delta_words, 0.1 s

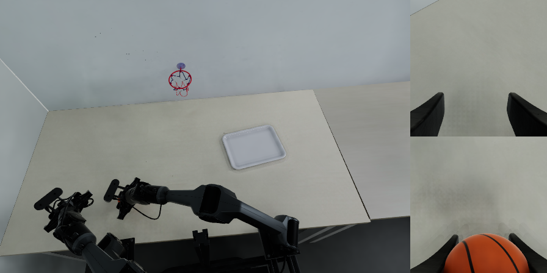R -347 947 299, -56 82 14, 25 1 97, 47. L -496 828 247, -52 71 48, 67 0 74, 61. Camera 976, -1 84 54, 100 2 0

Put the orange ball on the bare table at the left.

R open 40 L right 0 tipaway 0 close 1
